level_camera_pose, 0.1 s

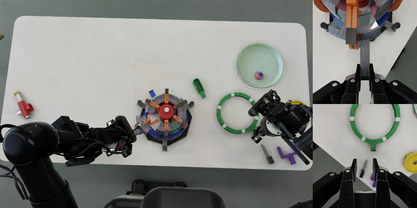R 354 1176 169, -3 100 6, 72 -2 70, 32. L -100 1197 140, 30 94 17, 48 0 -88, 15. Camera 1358, 0 98 21, 100 0 0
R589794292497600506572498570032 L475799285530594517548500412015

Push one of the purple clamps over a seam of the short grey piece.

R596794290501600501576499565033 L479803287530594517548500412000
